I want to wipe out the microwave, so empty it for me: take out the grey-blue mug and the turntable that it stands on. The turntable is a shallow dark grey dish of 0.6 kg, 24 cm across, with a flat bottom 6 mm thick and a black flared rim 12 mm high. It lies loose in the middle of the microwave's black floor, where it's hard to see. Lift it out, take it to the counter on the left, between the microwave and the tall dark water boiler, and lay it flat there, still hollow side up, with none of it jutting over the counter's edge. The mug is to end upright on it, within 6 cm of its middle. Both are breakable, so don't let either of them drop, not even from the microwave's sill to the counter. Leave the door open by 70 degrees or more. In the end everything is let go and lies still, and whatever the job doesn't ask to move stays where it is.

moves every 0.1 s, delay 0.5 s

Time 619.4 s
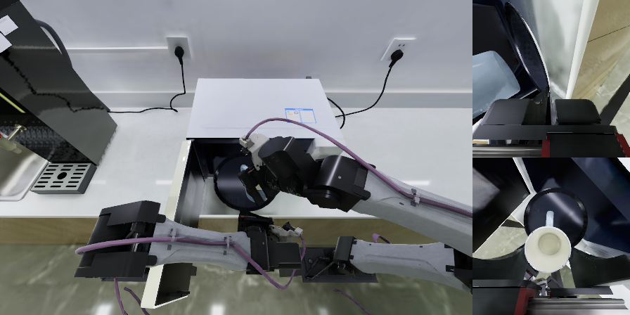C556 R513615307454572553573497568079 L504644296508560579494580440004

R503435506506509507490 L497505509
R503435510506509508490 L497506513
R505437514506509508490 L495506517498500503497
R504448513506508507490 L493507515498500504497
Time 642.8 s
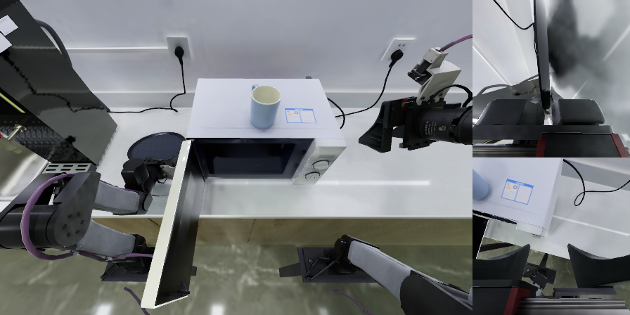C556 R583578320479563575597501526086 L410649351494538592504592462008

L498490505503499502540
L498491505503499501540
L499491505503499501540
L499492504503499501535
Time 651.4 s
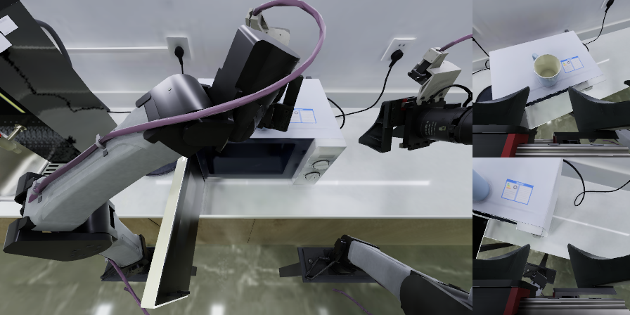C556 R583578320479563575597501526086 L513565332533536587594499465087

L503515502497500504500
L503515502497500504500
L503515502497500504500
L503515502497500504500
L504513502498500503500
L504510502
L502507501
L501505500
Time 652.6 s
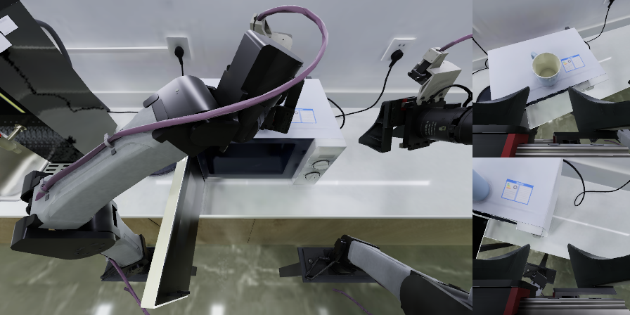C556 R583578320479563575597501526086 L514567333532537587594500465087

L502513508
L502521516499500502500
L501524520498501503500
L501521520499501503500
L505517518
L508517518499502503500
L507514512499502503500
L507511511499502502500
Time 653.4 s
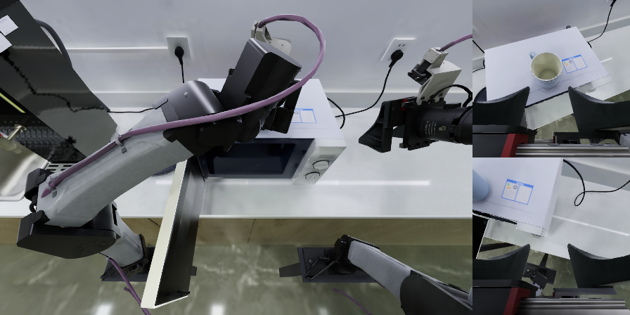C556 R583578320479563575597501526086 L514571336531538587594500466087

L506506510
L505505511
L504503508
L504503507
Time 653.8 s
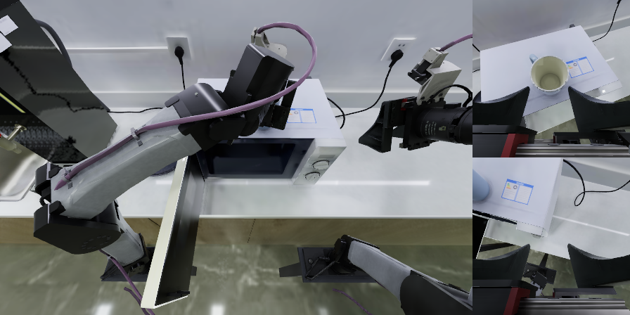C556 R583578320479563575597501526086 L515576342530539587594501467087

L505501507
L505500508
L505500509
L505499509
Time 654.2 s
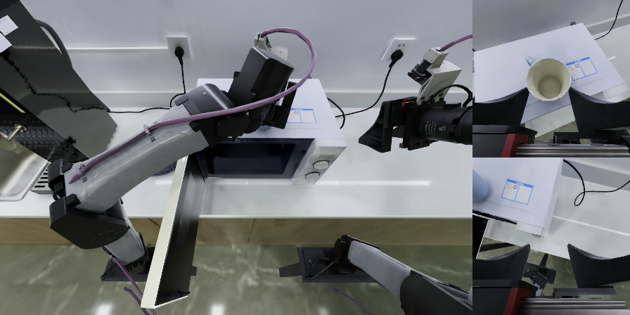C556 R583578320479563575597501526086 L516579346531540586594501466087

L504495507
L503492504
L502491502
L502490502503501498500
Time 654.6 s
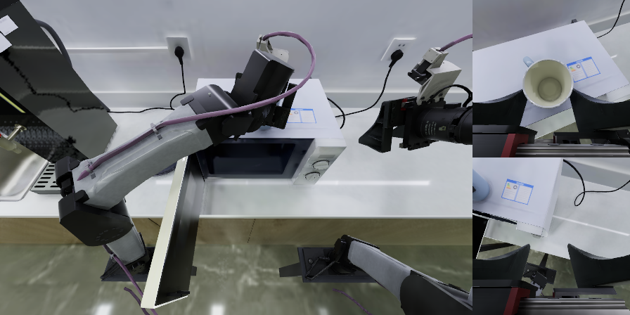C556 R583578320479563575597501526086 L517581348530541586594502466087

L502490502503501498500
L501492501
L500494500
L500494500
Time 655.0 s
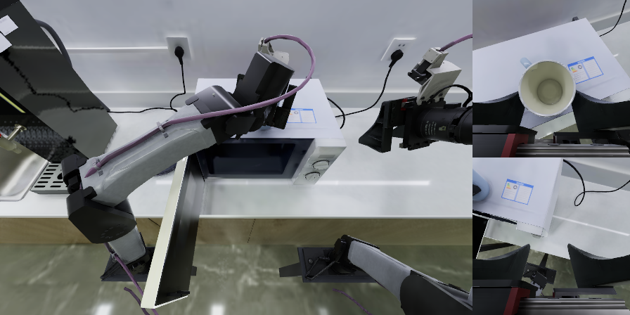C556 R583578320479563575597501526086 L518583349530542586594502466087

L500494500
L500494500
L500494500
L500495500
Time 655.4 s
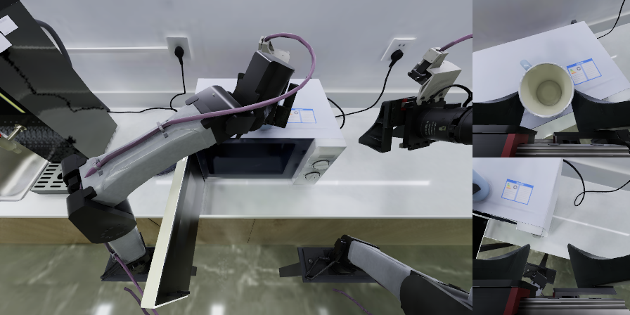C556 R583578320479563575597501526086 L518582350531540586594501466087

L500494500
L500494500
L500494500
L500494500
L500494500
L500494500
L500494500
L500495500
L500495500
L499495500
L499496500
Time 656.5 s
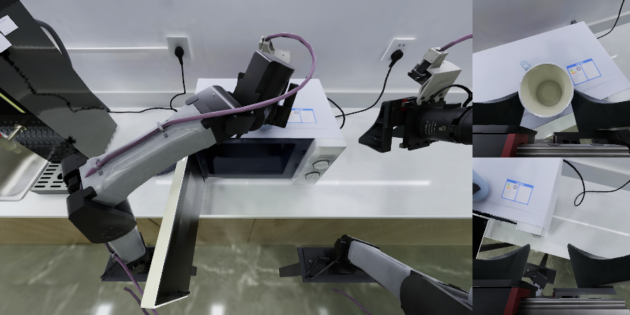C556 R583578320479563575597501526086 L518582350531540586594502465087

L499495500
L499496500
L499496499
L499496500500500499460
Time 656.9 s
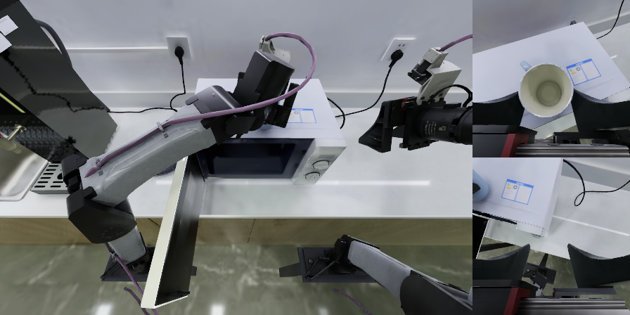C556 R583578320479563575597501526086 L518581350531540586594502465087

L499496500500500500460
L499496499500500499460
L499496500500499499460
L499496500500499499460
L499496500
L499496500
L498488500
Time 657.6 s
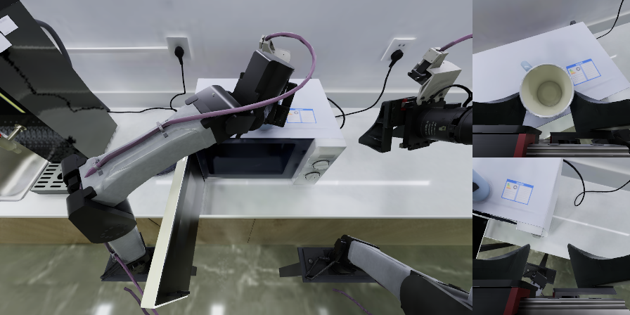C556 R583578320479563575597501526086 L518581350532540586593502465079

L496480500
L483475503
L471470506503498497490
L458472507503497497490
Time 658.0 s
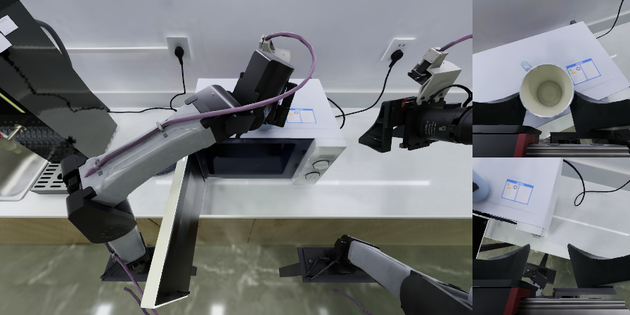C556 R583578320479563575597501526086 L518581350532540586593502464079

L449470504504497496490
L445471499505497496490
L458473496505499495490
L462477496504499496490
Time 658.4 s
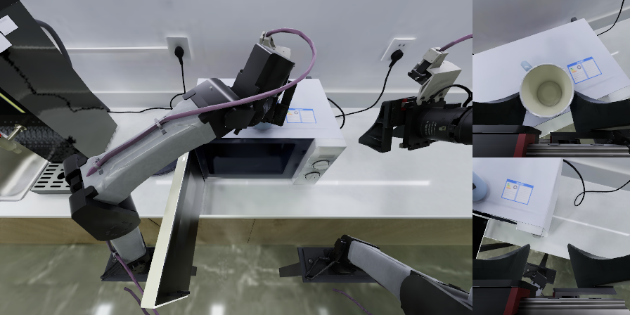C556 R583578320479563575597501526086 L517581350531544584593504464079

L461482497503500497490
L455486499503499498490
L463484498503499498490
L463481497504500497490
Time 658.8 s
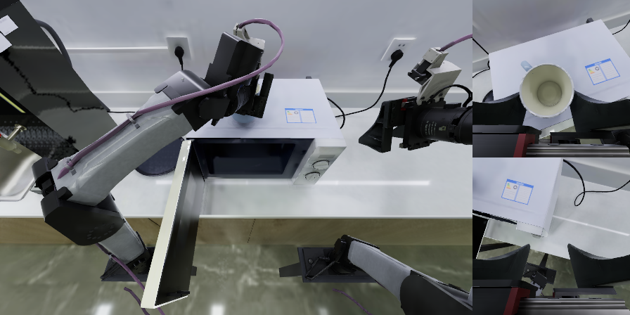C556 R583578320479563575597501526086 L502578354527544586595503468079

L462482496504501497490
L455484497503500497490
L465483496504500497490
L467483495504501498490
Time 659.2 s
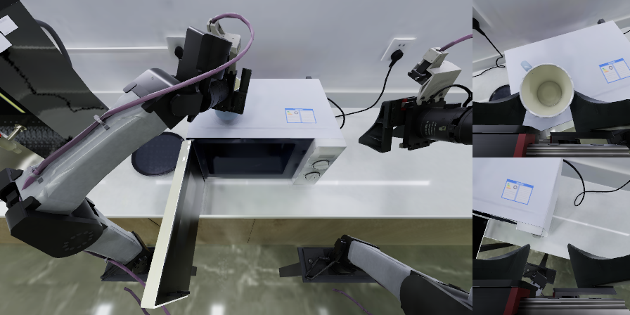C556 R583578320479563575597501526086 L490577356525544586595503470079

L466486495504501498490
L459487498504500498490
L467487496504500498490
L469489495504501498490
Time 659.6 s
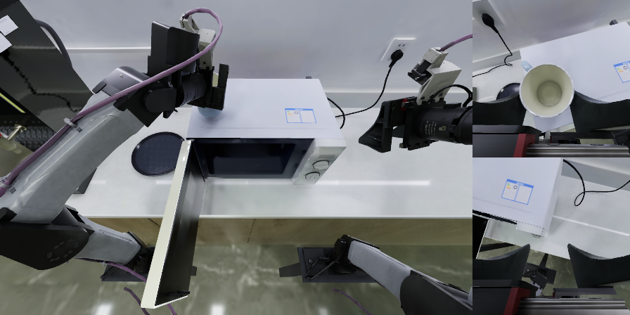C556 R583578320479563575597501526086 L477576358523544587596502473079

L468492495504502498490
L462496496504501498490
L473494495504501499490
L477498494504502499490
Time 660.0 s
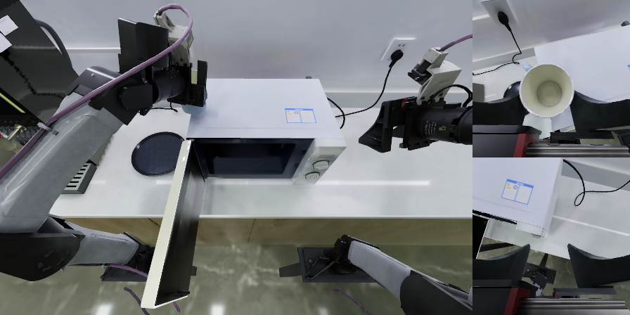C556 R583578320479563575597501526086 L465575359521544587597502475079

L476503494504502498490
L468509494503501498490
L476504494503501499490
L480505494504502499490
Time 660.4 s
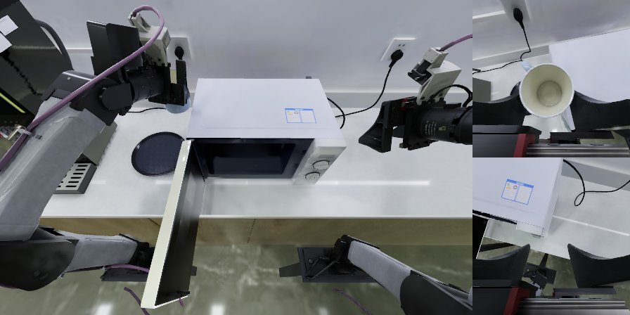C556 R583578320479563575597501526086 L452577361519544588598501479079

L479507494505502499490
L472513494504501499490
L479508494504501500490
L484511495504502500490
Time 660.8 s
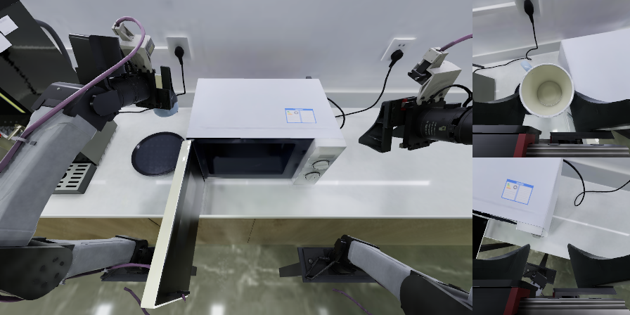C556 R583578320479563575597501526086 L442582361517544588598501481079

L485514495504503499490
L480520496504501499490
L483526497503501500490
L488529497503501500490
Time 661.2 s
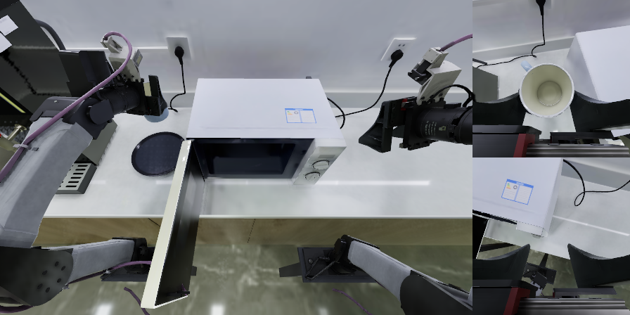C556 R583578320479563575597501526086 L432588362515543589599500483079

L491530497503502500490
L495518497503502499490
L497520498
L498524501503501499490
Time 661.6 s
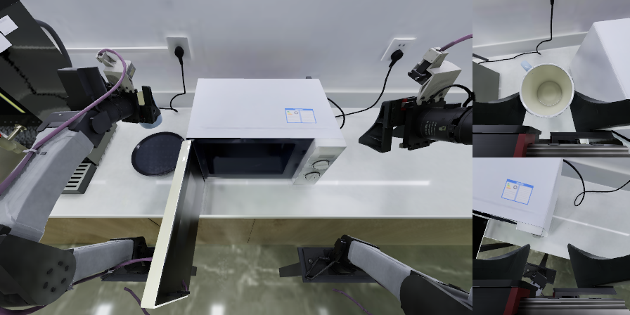C556 R583578320479563575597501526086 L424597363513542590599500485079

L497536501
L498534499
L497537500
L496535502500500500490
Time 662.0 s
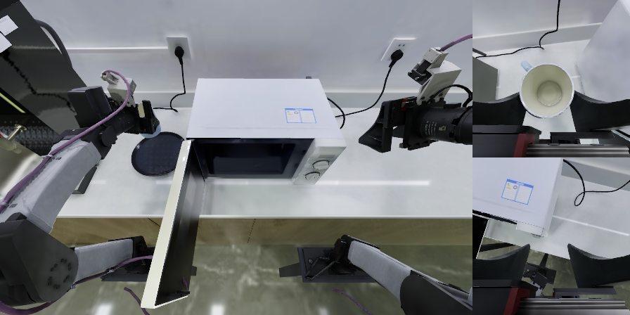C556 R583578320479563575597501526086 L419608363512542590599501486079

L495540503
L497534499
L497536498
L497531500501500499490
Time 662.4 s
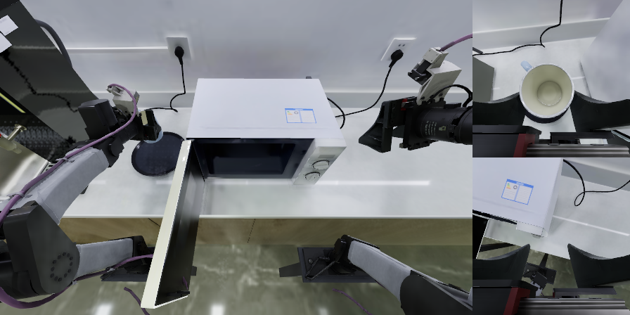C556 R583578321479563575597501526086 L418618365512540591599501487079

L497531501
L500526497
L502522496
L503516497
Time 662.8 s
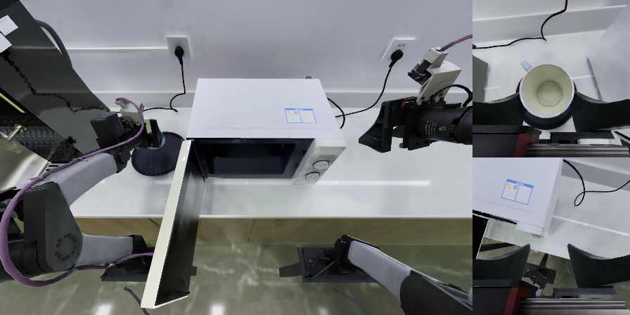C556 R583578321479563575597501526086 L415629366510541591599501488079

L503515497
L503513496
L503511496
L503508497
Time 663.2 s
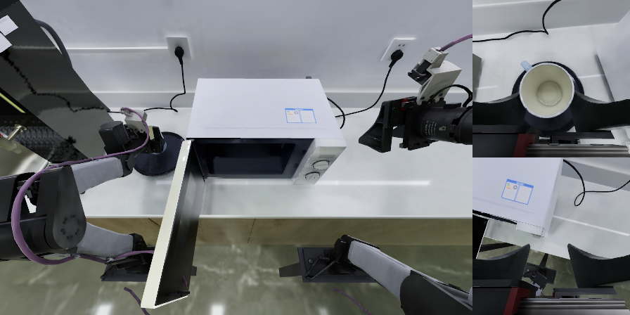C556 R583578321479563575597501526086 L414639367509540591599501489079

L503509497
L503511496
L503512496
L503510496
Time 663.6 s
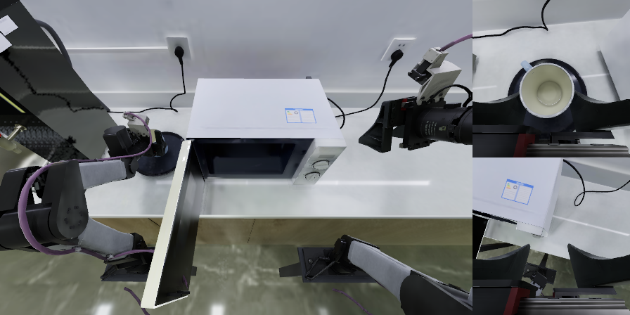C556 R583578321479563575597501526086 L414643367510540591599501489079

L503507496
L503504496
L503501497
L503501497
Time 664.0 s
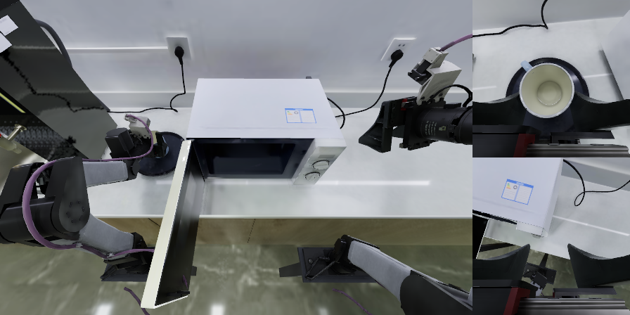C556 R583578321479563575597501526086 L414646367509540591599501489079

L503501497
L503501497
L503501497
L503501497
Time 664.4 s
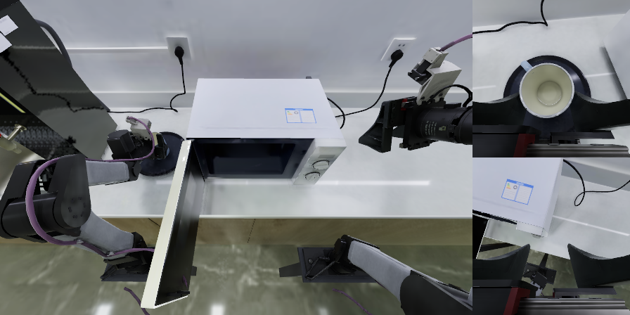C556 R583578321479563575597501526086 L414648367510540591599501489079

L502501497
L502500498
hold
L501498500
L501498500
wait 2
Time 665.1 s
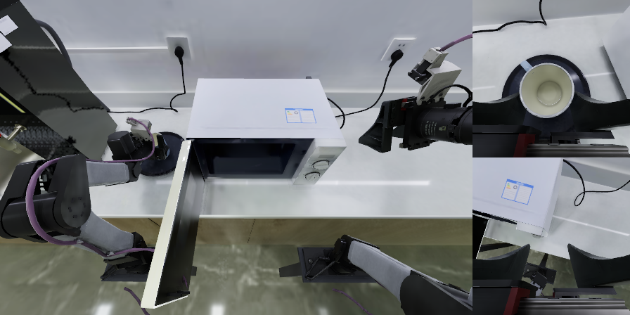C556 R583578321479563575597501526086 L414648366511540591599500488079

hold
hold
L500498500
hold
L500498501
L500498501
L500498501
L500498501
L500498501
L500498501
L500498501500500500514
L500498500500500500509
L500498501500500500508
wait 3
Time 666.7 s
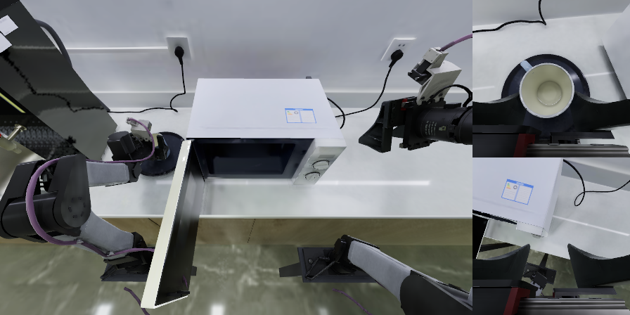C556 R583578321479563575597501526086 L414648366511540591599500488079

L499498495
L498496491
L497493480
L496495468
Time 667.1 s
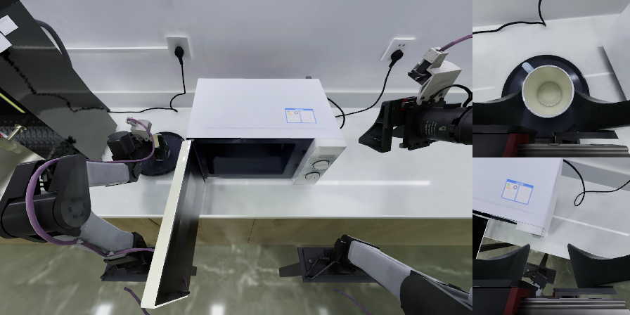C556 R583578321479563575597501526086 L414648366511539591599500488086

L496496461497500500500
L496494460
L496483462495501501500
L497474464492501502500
L497458469493501503500
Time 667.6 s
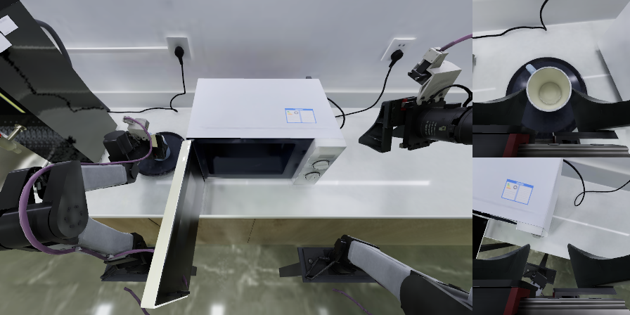C556 R583578321479563575597501526086 L414644364511538592599500488086

L494441477495501504500
L492432481497501505500
L492433480496501505500
L494456489498502504500
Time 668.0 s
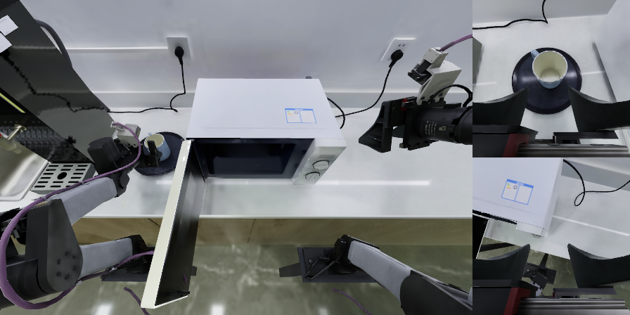C556 R583578321479563575597501526086 L413640350510543590599498489086

L495477498501502504500
L498496501
L499502499
L499502500
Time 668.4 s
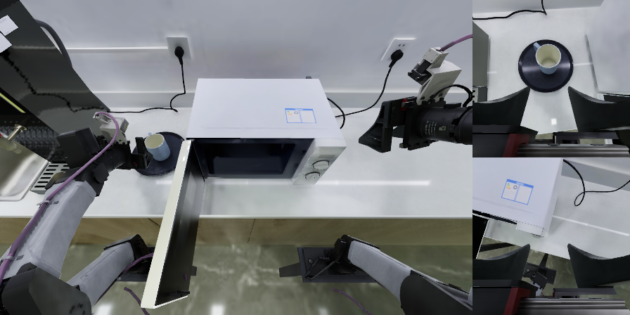C556 R583578321479563575597501526086 L412623338510554584599497490086

L499502500
hold
hold
hold
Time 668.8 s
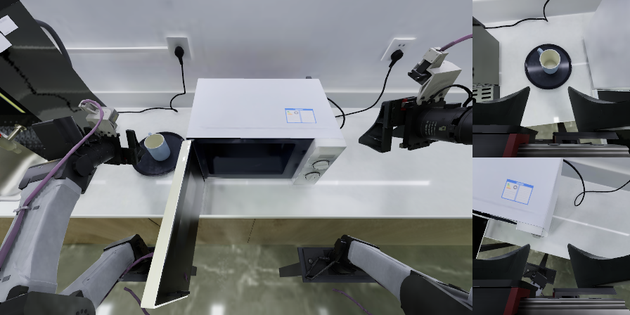C556 R583578321479563575597501526086 L411614337509553584599500489086

hold
L498500501
hold
hold
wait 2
